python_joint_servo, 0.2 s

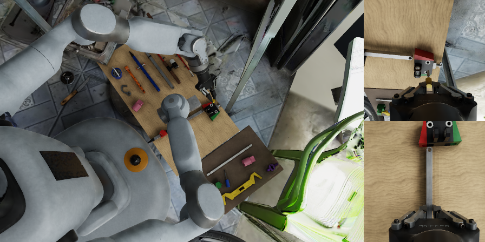R joints -11 79 -66 70 139 -16 67, 426 28 179, 5 0 -100, -7 -100 0, 12. L joints -7 -72 86 -42 123 0 -49, 587 18 253, 0 -59 -81, 100 5 -3, 12. Camera 279 -181 1424, 13 17 -98, 81 -58 0
right.servo_j([-0.189, 1.381, -1.147, 1.230, 2.418, -0.286, 1.170])
right.gripper.move(0.012)
left.servo_j([-0.127, -1.260, 1.509, -0.736, 2.147, -0.001, -0.852])
left.gripper.move(0.012)

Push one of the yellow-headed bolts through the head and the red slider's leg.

right.gripper.move(0.000)
left.servo_j([-0.112, -1.279, 1.514, -0.697, 2.159, 0.029, -0.859])
left.gripper.move(0.000)
